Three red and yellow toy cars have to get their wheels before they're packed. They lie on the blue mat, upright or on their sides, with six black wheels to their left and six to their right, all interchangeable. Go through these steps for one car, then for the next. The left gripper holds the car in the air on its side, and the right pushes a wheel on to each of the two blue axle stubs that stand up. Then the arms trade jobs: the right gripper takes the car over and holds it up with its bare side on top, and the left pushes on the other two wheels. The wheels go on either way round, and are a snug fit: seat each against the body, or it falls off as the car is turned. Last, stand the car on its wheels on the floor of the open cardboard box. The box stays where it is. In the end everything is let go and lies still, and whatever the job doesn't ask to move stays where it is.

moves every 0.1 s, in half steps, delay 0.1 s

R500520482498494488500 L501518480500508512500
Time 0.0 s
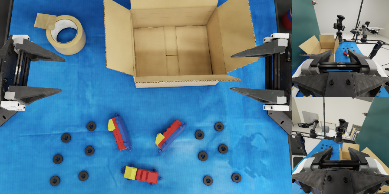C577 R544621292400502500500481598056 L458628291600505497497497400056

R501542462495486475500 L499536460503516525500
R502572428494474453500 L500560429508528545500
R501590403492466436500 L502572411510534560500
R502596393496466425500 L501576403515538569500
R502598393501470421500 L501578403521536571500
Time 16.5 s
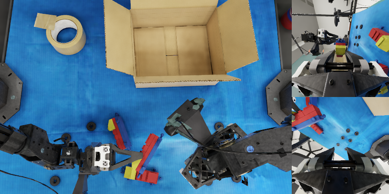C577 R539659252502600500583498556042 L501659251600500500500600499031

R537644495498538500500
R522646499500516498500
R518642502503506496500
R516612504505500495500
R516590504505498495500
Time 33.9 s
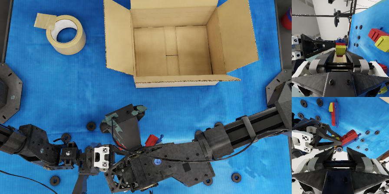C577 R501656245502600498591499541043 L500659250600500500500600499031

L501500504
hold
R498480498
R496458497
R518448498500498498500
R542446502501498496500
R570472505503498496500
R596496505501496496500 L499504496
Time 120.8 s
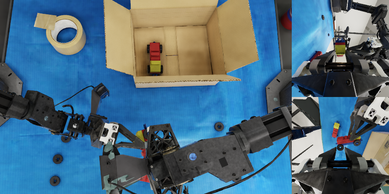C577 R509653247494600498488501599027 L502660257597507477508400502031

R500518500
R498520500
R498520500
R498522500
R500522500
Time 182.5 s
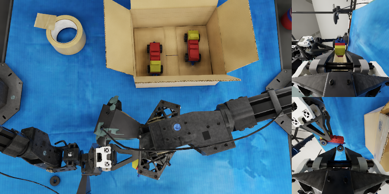C577 R509652260505600501529498596027 L501660252600500505500600501031

R491484505
R491484505
R491484505
R493486505
R495490503
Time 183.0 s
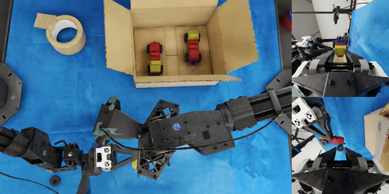C577 R508651260504600501530498596027 L501660252600500505500600501031

R497492504
R500494500
R500494500
R500494500
R500496500
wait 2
R502506500
R502516502
R502516500
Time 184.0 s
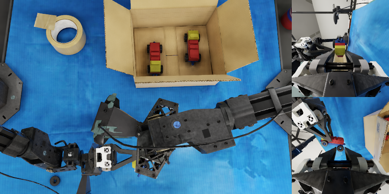C577 R507651260502600500530499595027 L501660252600500505500600501031

R506514501
R506508501
R506506501
R506506501
R506506501
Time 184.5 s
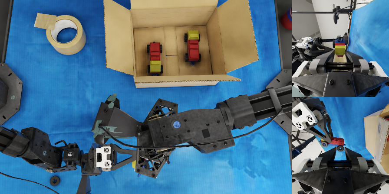C577 R507652260502600500530499595027 L501660252600500505500600501031

R504504501
R504508501
R500512500
R500516500
R500516500
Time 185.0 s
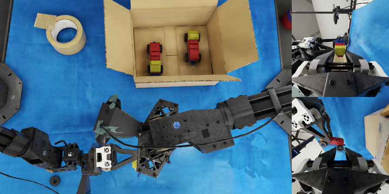C577 R508654260503600500530499595027 L501660252600500505500600501031

R500518502
R500518500
R500516500
R500514500
R500510500
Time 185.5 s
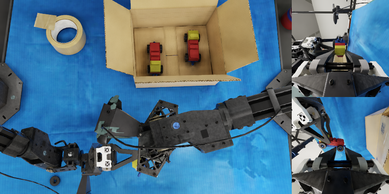C577 R508656260502600500530499595027 L501660252600500505500600500031

R500506502
R500506500
R500506500
R500506500
R500506500
R500506500
R500506500
R500506502
R500506500
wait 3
R500504502
hold
hold
R500502500500500498518
R500502500500500498518
R498498500500500500512
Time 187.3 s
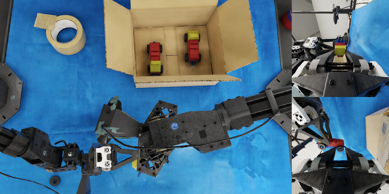C577 R508657261503600501530498595043 L501660251600500504500600501031

R499498496
R499496496
R499496496
R499498496
R497476495
R495454495
R500430498498518502507
R508414501498534502506
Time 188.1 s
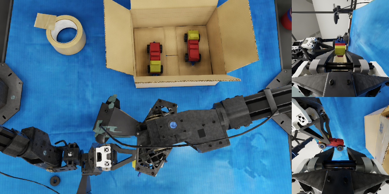C577 R508653261505600501532498595046 L501660252600499505501600501031

R520436505499560504500 L499502494496514516490
R529458510499578504500 L499504492494524527490
R535474511499586506500 L496504497498536546490
R539484511499586506500 L496510499502544557490
R537488513499586506500 L494512503514546562490
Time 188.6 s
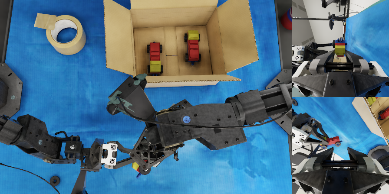C577 R513647262504600499579497561049 L502659250597522485478598501031

R537490513497586506500 L490514503524544564490
R538490515497588504500 L492508499538540562490
R538492517497588504500 L494506497550536561490
R536494517497588504500 L494504497563530559490
R532496514497588504500 L495502505573526556490
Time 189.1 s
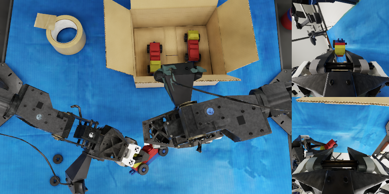C577 R521648264501600497599498488049 L501661252565572478440567544031

R523498509497588504500 L495506503584518552490
R515500506496588501500 L494510499586510550490
R475504489496578499500 L494508497579502539490
R439508476498568500500 L494506497573496530490
R414510464498538500500 L496504499554494519490
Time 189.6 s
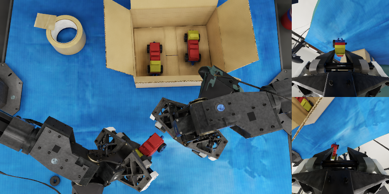C577 R516650262499600496574498433049 L501661253540588525430513570031

R408508461498516502500 L496504497541494514490
R430502466 L498504498523496509490
R451498473499500504500 L498506498511498506490
R476492481 L497504494
R491492489 L497504494
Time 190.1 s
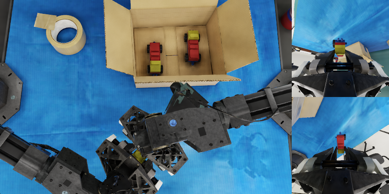C577 R504653257498600495572498431049 L501661254536586537428501569031

R499488492 L497506494
R501488494 L497506494
R501490494 L497504494
R503494496 L497502495
R502496500
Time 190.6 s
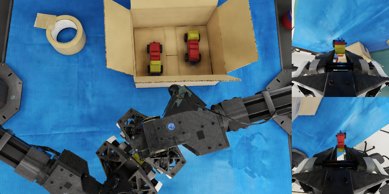C577 R503652256498600496572499431049 L501661253535586537428500569031

R502496500
hold
R500496502
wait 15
R504514503500498500500
R506528503501498504500
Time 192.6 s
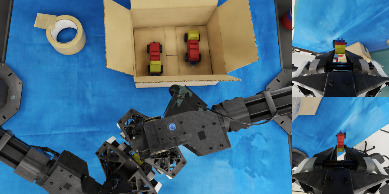C577 R504652257497600496572499431049 L500662253535586537428499569031

R504534503
R502536500499496504500
R502536498
R500536498
R498532498
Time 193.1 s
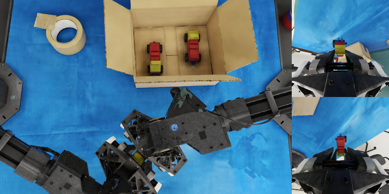C577 R504660257494600496573501431049 L500662253535586537428499569031

R498528498
R500520498
R500514498
R500510498
R500510498
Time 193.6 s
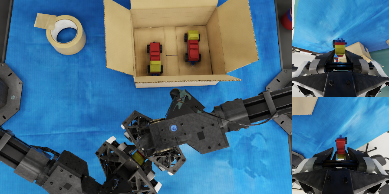C577 R504662257494600495573501432049 L500662253535586537428499569031

R500508498
R500508498
R500508498
R500508498
R500508500
R500508500
R500504500
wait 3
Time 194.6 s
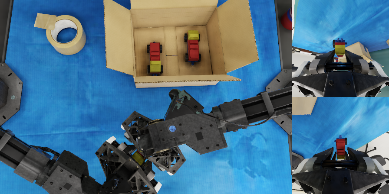C577 R504663257495600495573501432049 L500662253535586537428499569031

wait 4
R500500500500500500468
R500500500500500502468
R500500500500500502480
R500498502502500500487
R502498502502500500487 L504496501
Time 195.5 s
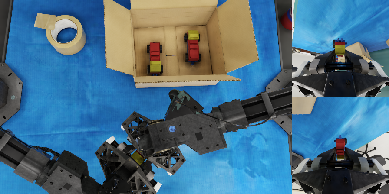C577 R504663257494600495573501432031 L500662253535586538428499569031

R502498502502500500487 L504498501
L502496500498500498514
L504496499498500498514
L502498498500500500511
R500496498
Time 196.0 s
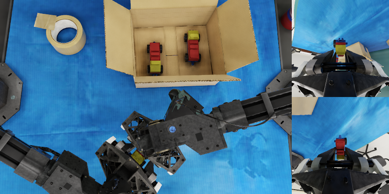C577 R504663257494600496573502432031 L500662253535586537428499569043

hold
hold
hold
L489476488
L481454479
L463432479
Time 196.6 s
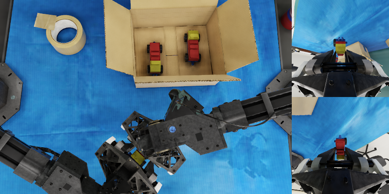C577 R504663257495600496573501432031 L500659252534586538427498568043

L446414479
R498498500492494511490 L420430521500504500500
R496498497487488522490 L399456563
R495498493480478546490 L381484589496496501500
R493498489476474561490 L374502596492490499500
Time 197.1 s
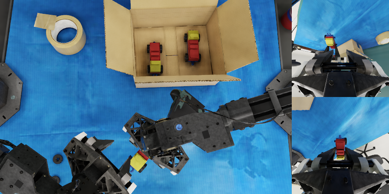C577 R505664255483598488579506438031 L482647258535586537428499569043

R490496486480474572490 L374526566474466497500
R490498485486476577490 L375542531458448494500
R489500490495480578490 L394554492452434499500
R490500497502486577490 L412560466451430503500
R494500499512490576490 L422564449456428510500
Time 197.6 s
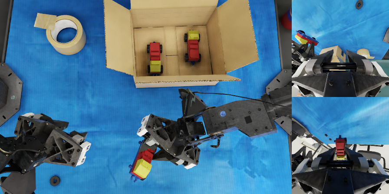C577 R502663253436572473574547452031 L458653264527594522407519531043

R495500503520496575490 L425564443460426515500
R497500510532502573490 L427570444463424519500
R497500522539510572490 L427576444467422522500
R498508532546518565490 L434604449474430525500
R499514538552522562490 L439628455482438526500
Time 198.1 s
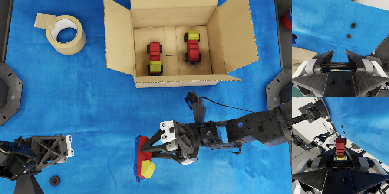C577 R501661256406532487534589470031 L444667251509600503406509467043

R500512530550522551490 L459632474492462517500
R503514521547518541490 L475628491499484510500
R503514510536514529490 L486602500501496506500
R503516506528510520490 L487582504501500506500
R502514502517506510490 L485562504
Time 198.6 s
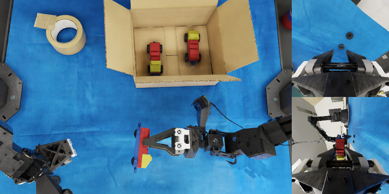C577 R501661260400503505503600496031 L441689247503600499412502452043

R500510500510504503490 L487552506
R500510498 L487536508
R498510500 L487524508
R498508498 L487518508
R498510498 L487516508
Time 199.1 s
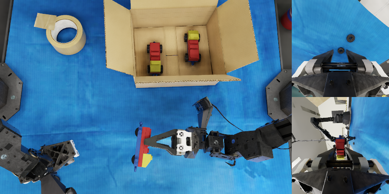C577 R501661260400502506502600500031 L440694247502600498412501452043

R498506498 L487514508
R498504498 L489510507
L494506503
L498504502
L498502502
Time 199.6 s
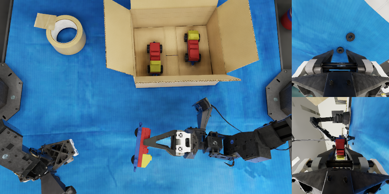C577 R501662260400501506501600501031 L439695248501600499412500452043

hold
hold
hold
L500500500500500500473
L500500500500498500473
L500500500500500500483
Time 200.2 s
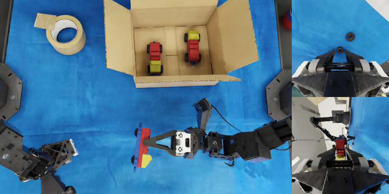C577 R501662260400501506501600501031 L439695248500600500412500452027

L500500502500500500489
L500500500500500500490
L500500500500498500490
L500470500
L500440500
L510390499
L525354497499494496490
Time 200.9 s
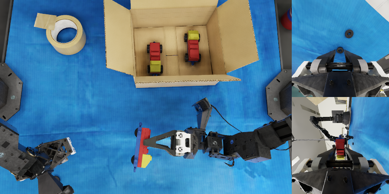C577 R501662260400501506501600501031 L438684249499600501412499452027

L548340504499488496490
L569342513500482498490
L601366528502476500490
L624386535504472503490
L646422542504472503490
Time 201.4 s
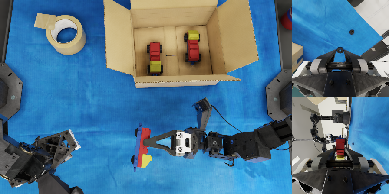C577 R501662260400501506501600501031 L453658252497600502419499441027

L657446546502472500490
L659458548501474496490
L661462548499478494490
L645468544499484490490
L630474540499488490490
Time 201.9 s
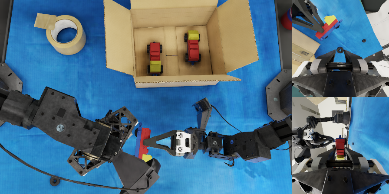C577 R501662260400501506501600501031 L486651262496600503431499427027

L591490528499492490490
L560504518499496492490
L531500508499498494490
L518490504499498494490
L511484506499498494490
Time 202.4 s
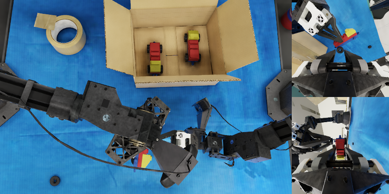C577 R501662260400501506501600501031 L497653265497600503434500425027

L511482506499498494490
L511482506499498494490
L511482506499498494490
L507486505
L504490503
L502492500
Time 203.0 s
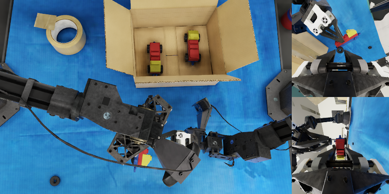C577 R501662260400501506501600501031 L498652265499600503434501425027

L500494500
L500494500
L500494500
L500494500
L500494500
L500494500
L500496500
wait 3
L498508500
L498520500
L496518501
